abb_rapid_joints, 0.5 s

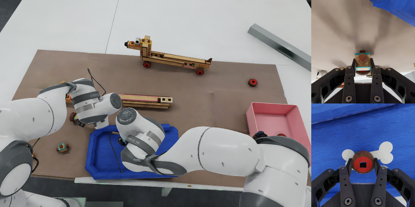R joints 48 15 11 -118 -4 132 69, 298 99 39, 1 -1 -100, -11 -99 1, 51. L joints -12 2 -11 -141 51 119 45, 440 409 36, 8 69 -72, -98 18 6, 32. Camera 0 -1 975, 51 1 -86, 6 -100 2
T_ROB_R: MoveAbsJ [47.5,15.2,10.8,-117.5,-4.1,131.8,68.9], vmax, fine, tool0;
T_ROB_R: g_MoveTo 51.3;
T_ROB_L: MoveAbsJ [-12.1,1.9,-11.4,-141.3,51.4,118.6,45.2], vmax, fine, tool0;
T_ROB_L: g_MoveTo 31.7;

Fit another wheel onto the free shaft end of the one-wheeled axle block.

T_ROB_R: MoveAbsJ [47.9,18.6,10.9,-115.5,-4.1,133.1,68.8], vmax, fine, tool0;
T_ROB_R: g_MoveTo 11.7;
T_ROB_L: MoveAbsJ [-12.2,2.5,-11.3,-141.6,54.7,120.6,40.8], vmax, fine, tool0;
T_ROB_L: g_MoveTo 0.0;
